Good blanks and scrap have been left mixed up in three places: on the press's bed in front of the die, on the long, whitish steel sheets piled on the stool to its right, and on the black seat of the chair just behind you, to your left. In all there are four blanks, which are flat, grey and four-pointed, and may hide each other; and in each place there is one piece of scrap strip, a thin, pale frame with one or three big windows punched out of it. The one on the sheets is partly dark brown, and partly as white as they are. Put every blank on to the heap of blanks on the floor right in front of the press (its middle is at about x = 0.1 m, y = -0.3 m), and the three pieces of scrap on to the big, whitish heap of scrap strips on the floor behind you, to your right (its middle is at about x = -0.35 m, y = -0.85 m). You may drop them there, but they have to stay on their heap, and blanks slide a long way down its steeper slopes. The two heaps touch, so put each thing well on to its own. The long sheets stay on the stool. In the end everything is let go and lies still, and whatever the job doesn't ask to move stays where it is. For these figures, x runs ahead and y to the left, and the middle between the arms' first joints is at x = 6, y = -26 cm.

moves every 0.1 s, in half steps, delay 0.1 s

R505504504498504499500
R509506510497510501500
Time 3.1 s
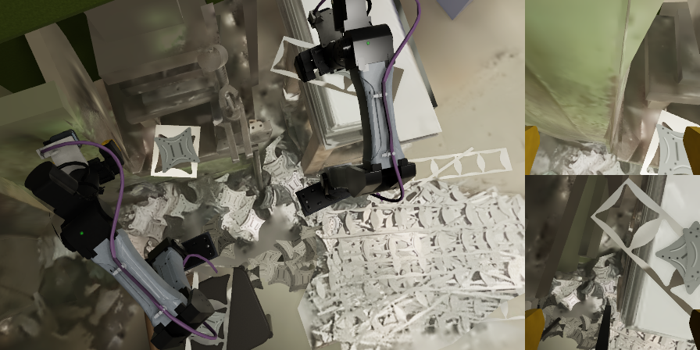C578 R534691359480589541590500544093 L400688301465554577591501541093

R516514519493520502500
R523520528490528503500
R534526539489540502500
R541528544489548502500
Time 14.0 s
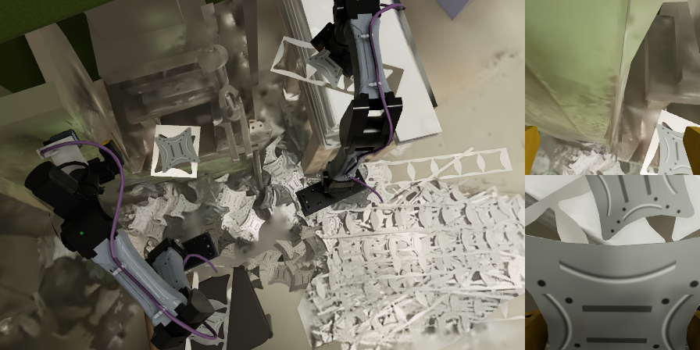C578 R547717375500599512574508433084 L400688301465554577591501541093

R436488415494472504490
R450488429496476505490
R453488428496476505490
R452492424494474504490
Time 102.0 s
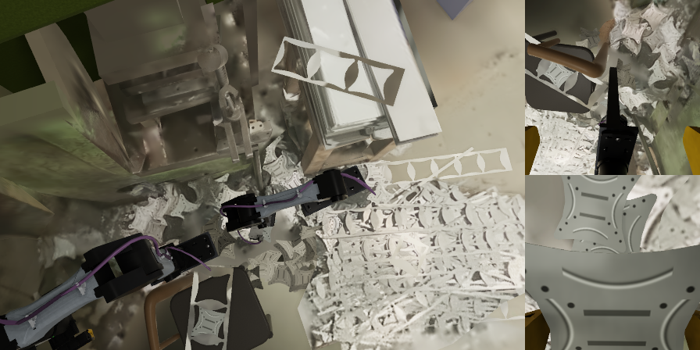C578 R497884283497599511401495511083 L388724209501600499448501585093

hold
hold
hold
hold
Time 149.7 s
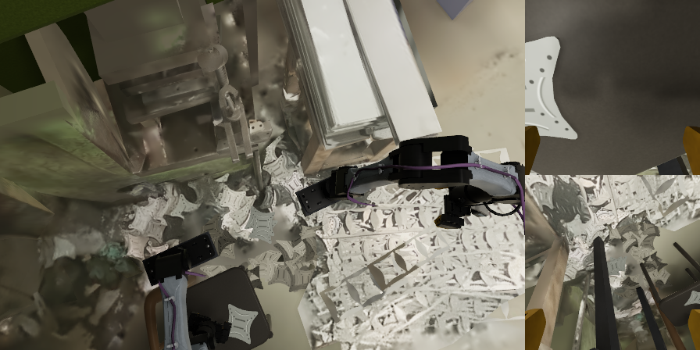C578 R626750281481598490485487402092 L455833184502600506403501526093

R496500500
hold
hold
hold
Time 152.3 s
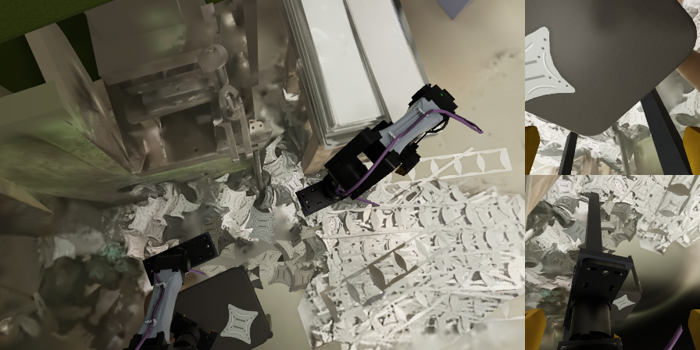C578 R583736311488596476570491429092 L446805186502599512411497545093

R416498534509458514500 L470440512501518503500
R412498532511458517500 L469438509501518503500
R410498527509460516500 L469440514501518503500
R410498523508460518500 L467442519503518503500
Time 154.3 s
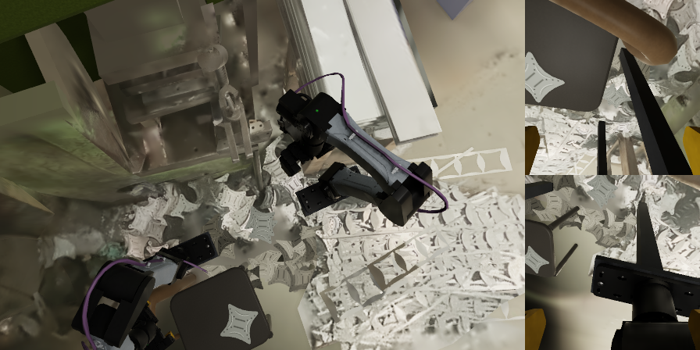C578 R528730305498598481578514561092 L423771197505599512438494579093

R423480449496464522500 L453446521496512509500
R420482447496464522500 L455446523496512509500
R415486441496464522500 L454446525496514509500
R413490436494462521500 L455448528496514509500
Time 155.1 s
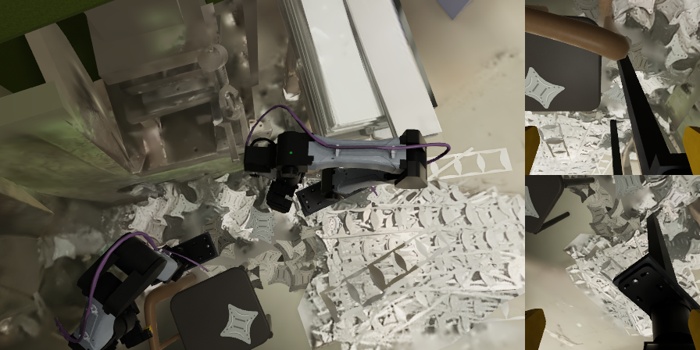C578 R516730284503598481533518593092 L413760205506599509454495589093

R425500428488476519500 L469462524499508508500
R431500430489476517500 L469462520498508510500
R431504424489476517500 L466458521496508511500
R429506419486476518500 L467458524496510511500
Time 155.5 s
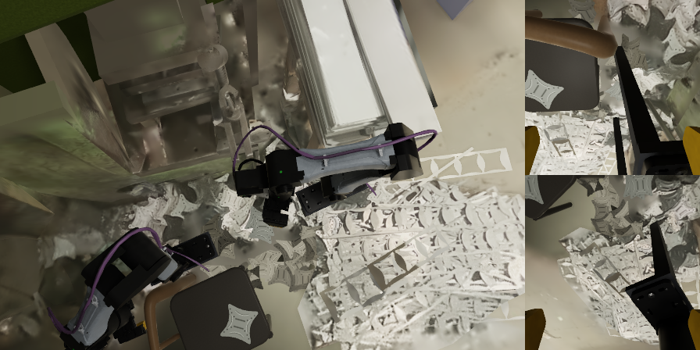C578 R511732276504598481516518597092 L410757209507599509459494591093

R431506418487476516500 L469460524496510509500
R431510413487476516500 L469460524498508510500
R431514407487474516500 L471462525498508510500
R434516406487474516500 L470462527498510510500
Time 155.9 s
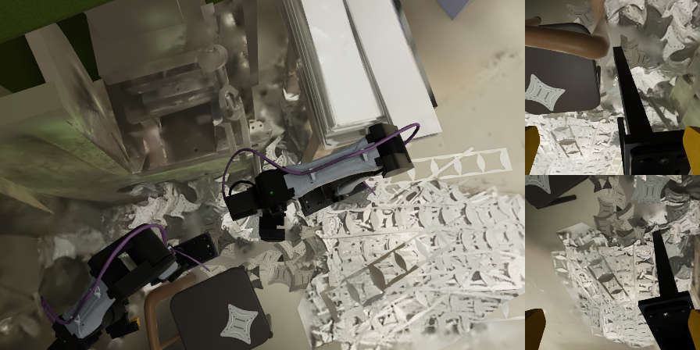C578 R507735266506598481499519598092 L408753213507599508466495594093

R434522404487474516500 L470460527498510512500
R433524401486474518500 L470460527498510512500
R435528397486472518500 L472460528498508510500
R441518419486480518500 L477466521498506510500
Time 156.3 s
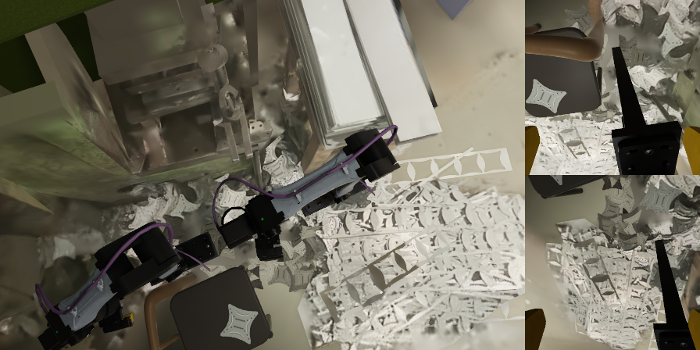C578 R504740254507598482482519596092 L405750216507600507472496596093

R441520419486480518500 L477468521498504510500
R441526415486478518500 L478466524498506510500
R442536400487472516500 L474462528498508512500
R447530415487476516500 L476464523498506512500
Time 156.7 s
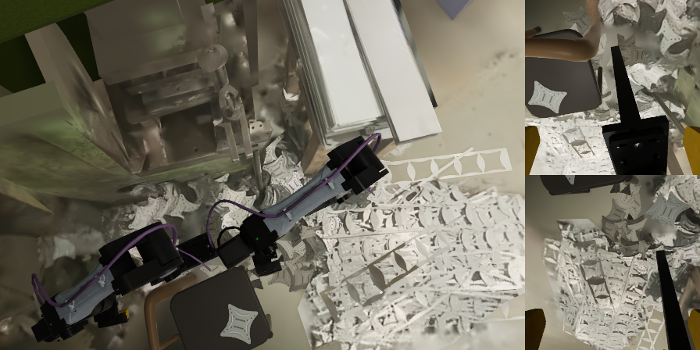C578 R502745245508598481470520593092 L404748220507600506477496597093

R445532414486476518500 L479466522498506510500
R444536412486476518500 L478466524500508511500
R444546401488472519500 L475462527500510511500
R450538414487478516500 L478466524499506513500
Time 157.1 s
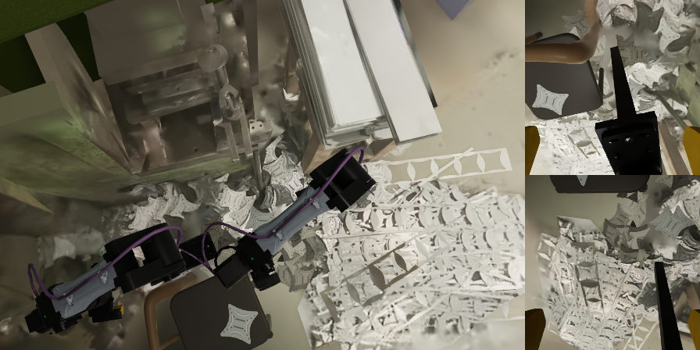C578 R499752236508598482457520588092 L402745223507600505482496598093

R451538417486478518500 L477466525499506513500
R448542413486478518500 L480464529500506511500
R448554402486474518500 L477462532500510511500
R453546415487478516500 L480466524500506511500
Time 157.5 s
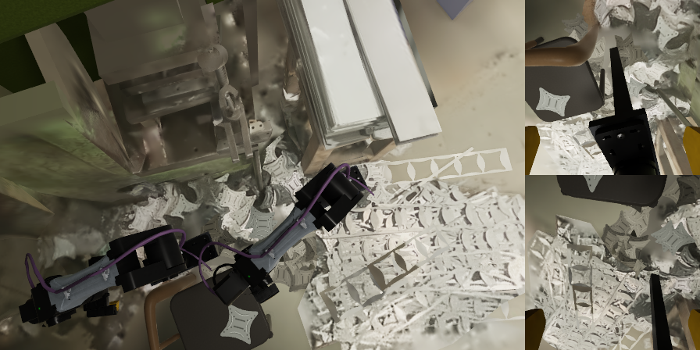C578 R497759227507598482446519582092 L400743226507600504488497599093

R455548418487478516500 L482466525500506511500
R452550415485476518500 L481464527500506511500
R451562406485474518500 L480460531499510513500
R458554419485478516500 L482464525499506513500
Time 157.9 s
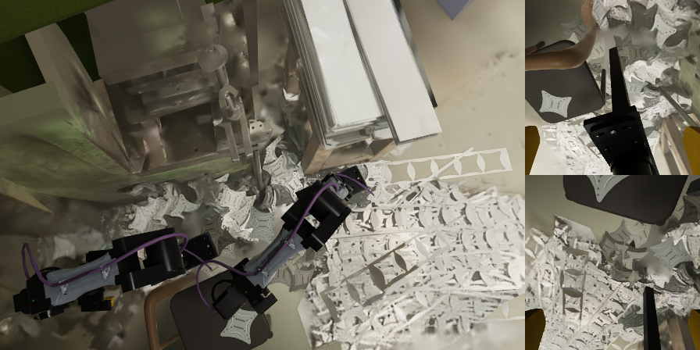C578 R495766220506598482437518576092 L399741229507600503492497600093

R458554419485478516500 L484466526500506511500
R455556418485478518500 L485464528500506511500
R452566408485474518500 L481462531500510511500
R461560423487478516500 L484466526500506511500
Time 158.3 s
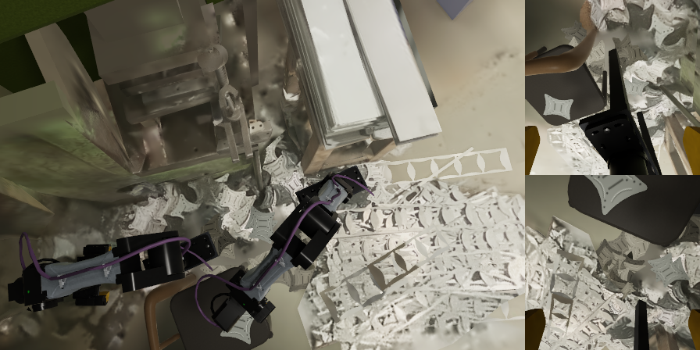C578 R492776211504598481427516566092 L397737233506600502498498600093

R462562425485478516500 L486466525500506511500
R461564425485478516500 L487466527500506511500
R455576416485476518500 L483464532498510510500
R463566430485480516500 L485468527500506511500
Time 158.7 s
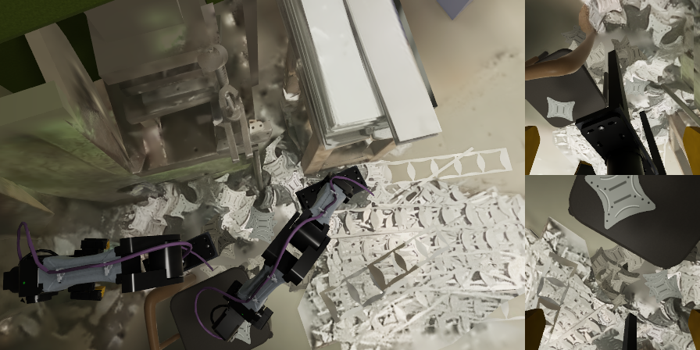C578 R491784204503598480420514558092 L396735236506600502503498600093

R466570433486480514500 L486468525499506508500
R464572432485480516500 L489468524499506508500
R459582424483478517500 L487464529499510508500
R468572438486482514500 L489470524499506508500
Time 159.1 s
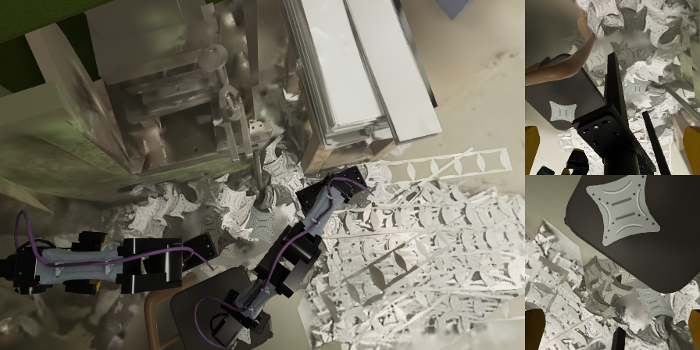C578 R488794198501598479414512550092 L394732240504600501508499600093

R471574442486482514500 L489472524500506506500
R469578441485482516500 L488474525500506506500
R467590436483480517500 L487470529500508506500
R473580449486482514500 L489474524500506506500
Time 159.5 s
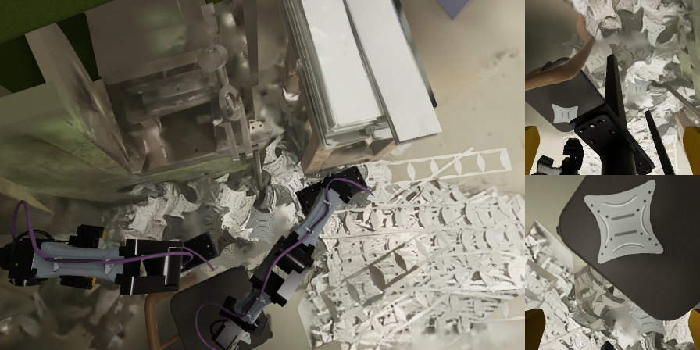C578 R486804192499597477409509542092 L394729243503600501513499599093

R475582454487484512500 L489474524498506506500
R475580454486484514500 L490474526498508506500
R472582451484484513500 L489472528497508507500
R480582458485486511500 L489472522497506507500
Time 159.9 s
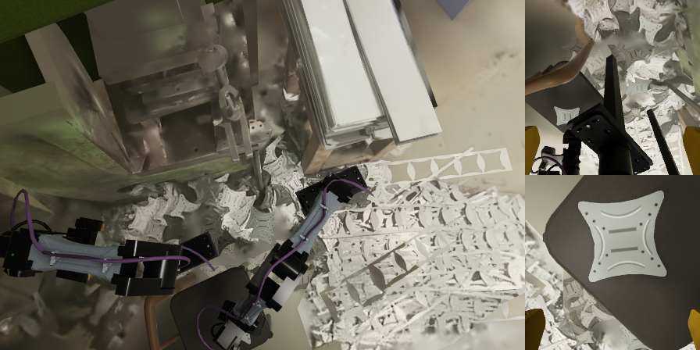C578 R484817188497597475406506533092 L392727248503600500519499598093

R485560466487490510500 L491478512498502506500
R486550469486492509500 L492480510498502506500
R484544468486492509500 L492482510498502506500
R483546467486494509500 L491482512499504508500
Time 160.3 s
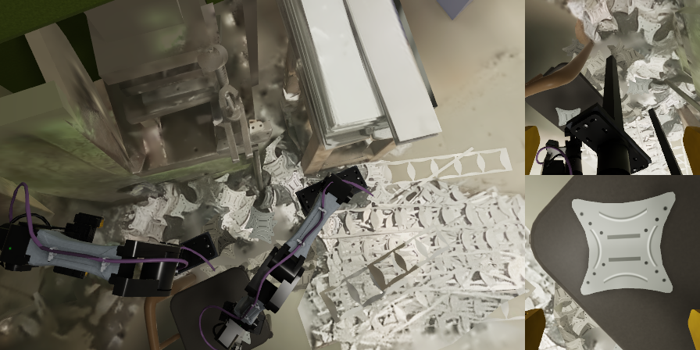C578 R483825187497597474404504528092 L392725250503600500521500598093

R487548473486494508500 L491482512499504508500
R490546477489494506500 L492482510499502508500
R490542477489496506500 L490482509499502508500
R489538474487496506500 L490482509499502508500
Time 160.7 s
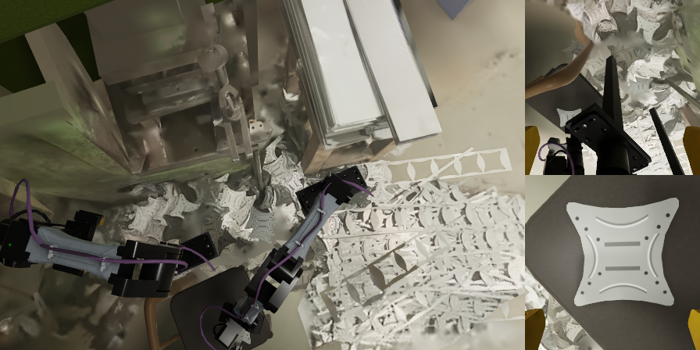C578 R483829186496596473404503526092 L392724251502600500523500597093

R490538477487496506500 L490482509498502506500
R492538477489496506500 L490482509498502506500
R493534480490496505500 L491484507500502506500
R493528480490498505500 L494486504499500508500
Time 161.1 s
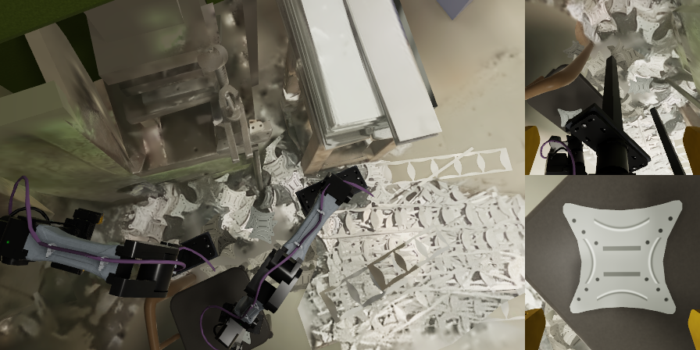C578 R482831185495596473403502525092 L392724252503600499524500597093

R493524480488498504500 L494486504499500508500
R492522482488498504500 L494486504499500508500
R492522482490498505500 L494486504499500508500
R492522482490498505500 L493488502500500506500
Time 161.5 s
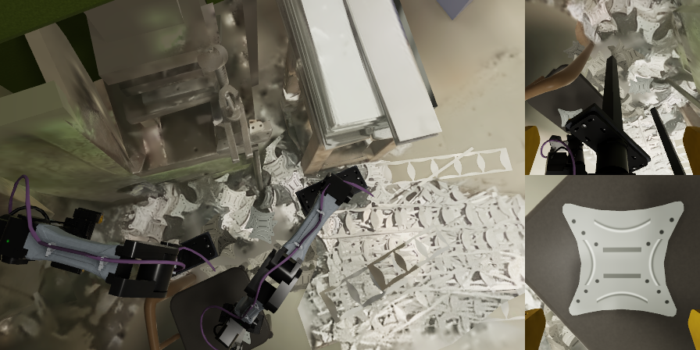C578 R482832185495596472403502525092 L392724252502600499524500597093

R493520484490500503500 L496490500500500506500
R496512488492500503500 L498492499
R494502489493500502500 L500494500
R494494489 L500496500
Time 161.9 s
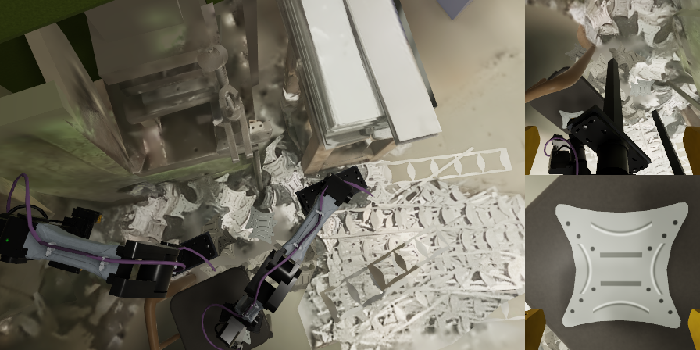C578 R482835184493595470403501524092 L391722253500600498524501597093

R497496492
hold
hold
R504500501
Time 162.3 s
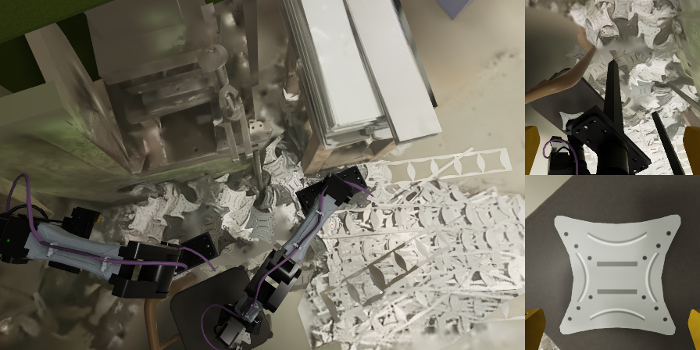C578 R481835183492594468403500524092 L391722253499600499524502597093

R504500501
R503500503
R503500503
R503502503
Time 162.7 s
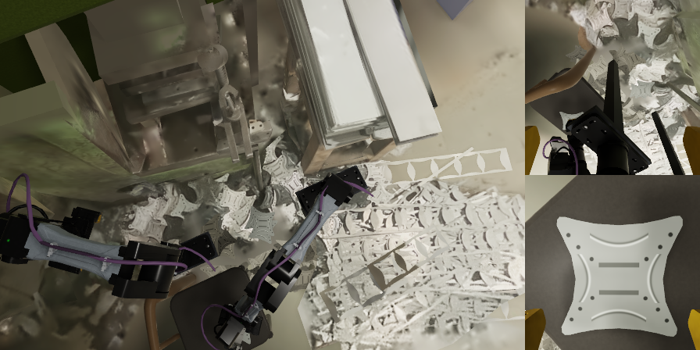C578 R481835182493594468403501524092 L391722253499600499524502597093

R500502504
R500502504
R500502504
hold
R503502503
hold
R501502503
R497520492504500501500
R492534482
R492538482
R500540494509500499500
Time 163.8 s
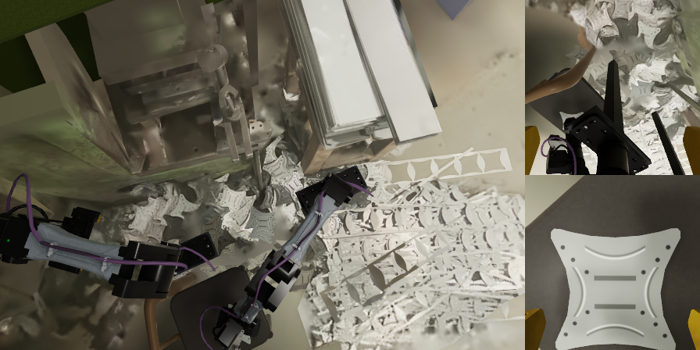C578 R479837179492594466403500524092 L391722253499600499524502597093

R506538500509500499500
R504532500509500499500
R506528502508500501500
R507518503508500501500
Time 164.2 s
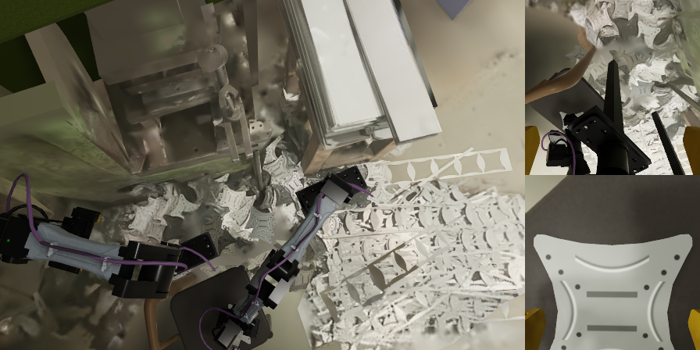C578 R478843178493594467403501524092 L391722253499600499524502597093

R507508505508500501500
R506504502506502502500
hold
hold
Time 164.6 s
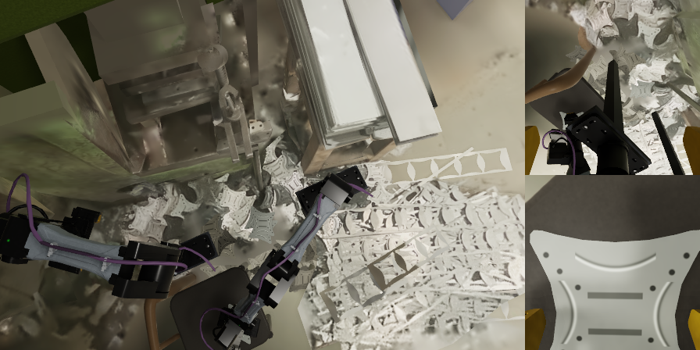C578 R479844178493594468403501523092 L391722253499600499524502597093

hold
R502506501
R499512502
R497518503
R497522507
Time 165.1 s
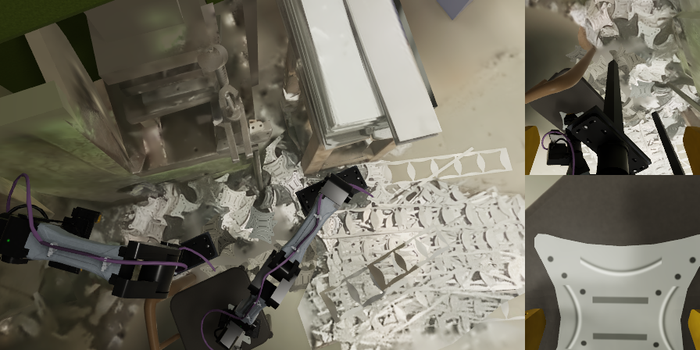C578 R480845178493594468403501523092 L391722253499600499524502597093

R499520508
R499514508
R502514511
R503514514
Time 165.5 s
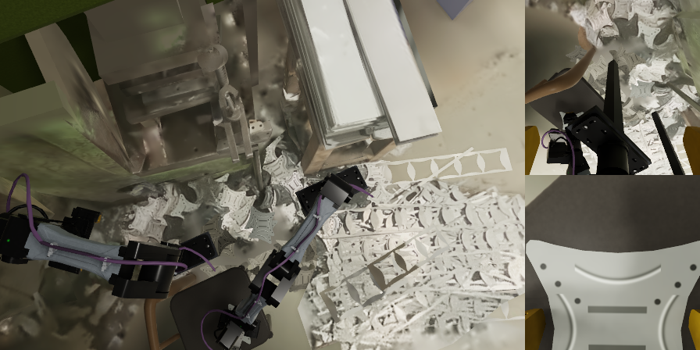C578 R479846177492594467403500523092 L391722253499600499524502597093

R503514514
R503512514
R503514514
R503514514
R504512512
R504512512505500498473
R504512512505500498473
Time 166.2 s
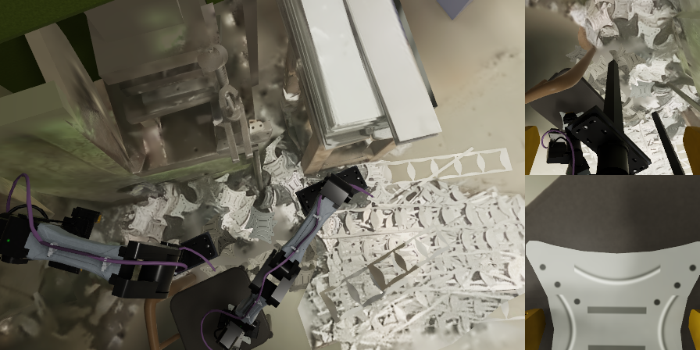C578 R479846177492594467403500524088 L391722253499600499524502597093

R504512512503500497483
R506512513503500499483
R506512513503500499483
R506512513
R507512516
R508512514
R509512514
R509512514
R508502514
R508492514
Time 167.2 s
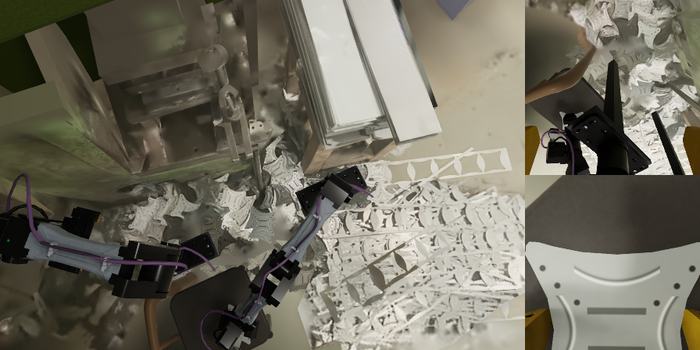C578 R479846176492594467403500524083 L391722253499600499524502597093

R508474514
R505454510
R507432516
R503410514498496499490
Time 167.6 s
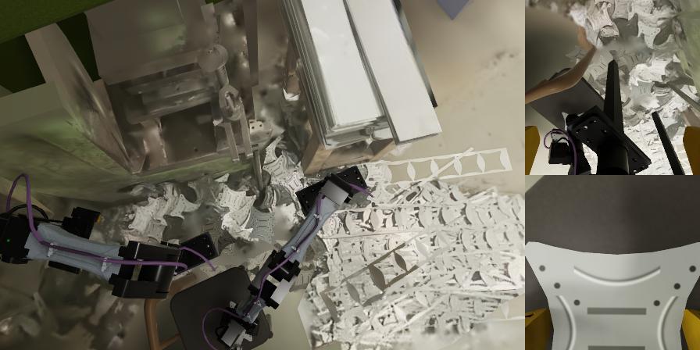C578 R481846180493595470403500524083 L391722253499600499524502597093

R501402524493494502490
R490396520485494505490
R474392511479494511490
R463394501473492513490
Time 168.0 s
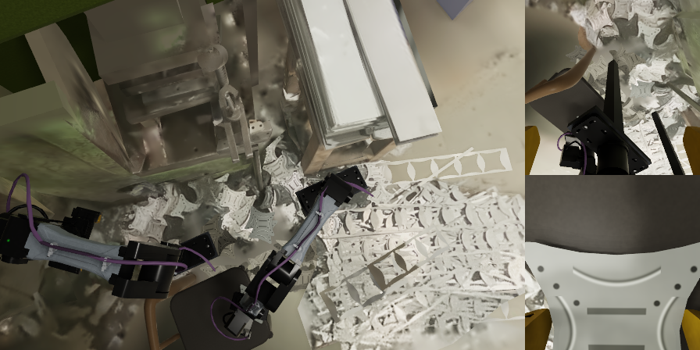C578 R491844197501598482403505524083 L391722253499600499524502597093

R461394491468490516490
R462398492466488515490
R460408470466490515490
R461412472467490513490
